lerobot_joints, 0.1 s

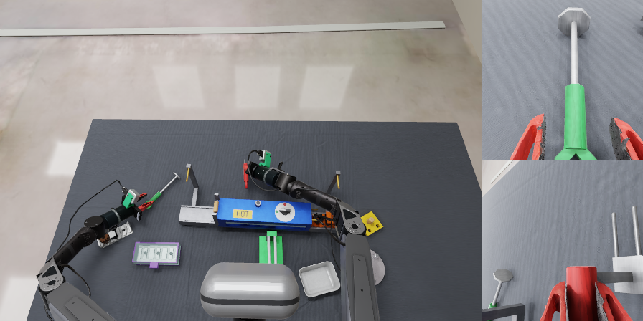R joints 22 166 -112 -40 -26 88, 656 -1 104, 60 56 -57, 0 -71 -71, 18. L joints -8 121 -110 -86 23 107, 547 409 51, 65 -59 -49, -67 -74 0, 37. Camera 62 -3 1261, 48 2 -88, -1 -100 -2
{"right_j1.pos": 21.6, "right_j2.pos": 165.7, "right_j3.pos": -111.8, "right_j4.pos": -40.0, "right_j5.pos": -26.1, "right_j6.pos": 87.6, "right_grip.pos": 20, "left_j1.pos": -8.3, "left_j2.pos": 121.3, "left_j3.pos": -109.5, "left_j4.pos": -85.8, "left_j5.pos": 23.5, "left_j6.pos": 107.3, "left_grip.pos": 41}

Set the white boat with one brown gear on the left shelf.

{"right_j1.pos": 23.1, "right_j2.pos": 160.7, "right_j3.pos": -106.5, "right_j4.pos": -39.6, "right_j5.pos": -26.7, "right_j6.pos": 88.3, "right_grip.pos": 0, "left_j1.pos": -8.3, "left_j2.pos": 121.3, "left_j3.pos": -109.5, "left_j4.pos": -85.8, "left_j5.pos": 23.5, "left_j6.pos": 107.3, "left_grip.pos": 43}
